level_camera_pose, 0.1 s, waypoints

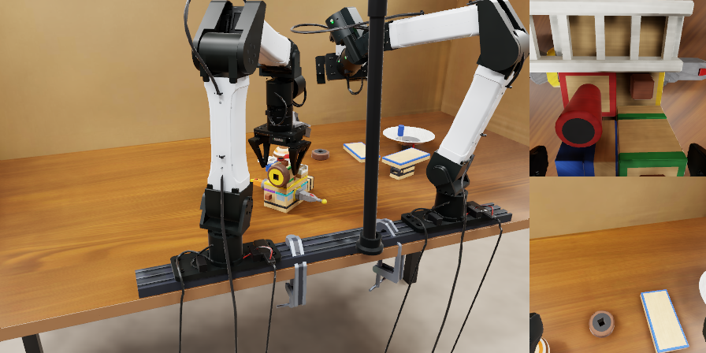R 195 249 1225, -3 45 89, 100 -5 6, 95. L 31 410 995, 1 100 -2, 82 -2 -57, 82. Camera 517, 0 40 92, 100 1 0
R549562556497545589600495506095 L508602499501600498582498443082

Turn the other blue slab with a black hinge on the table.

R553570561501556583600494503096 L508598499501600499582499443083
